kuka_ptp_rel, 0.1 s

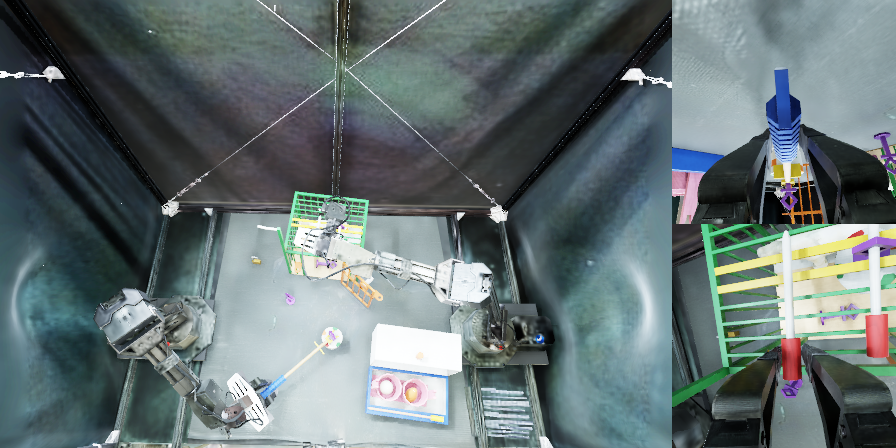R joints -14 26 -32 -23 76 93, 205 55 233, 45 22 -87, -17 -93 -33, 14. L joints -49 6 33 37 55 67, -166 167 64, 33 -38 -86, 76 65 0, 20. Camera -216 10 1234, 44 -1 -90, 1 -100 2

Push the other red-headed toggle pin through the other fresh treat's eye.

R: PTP_REL {A1 0.02, A2 0.05, A3 -0.13, A4 -0.04, A5 0.07, A6 0.11}
R: GRIP(0.0)
L: GRIP(0.0)
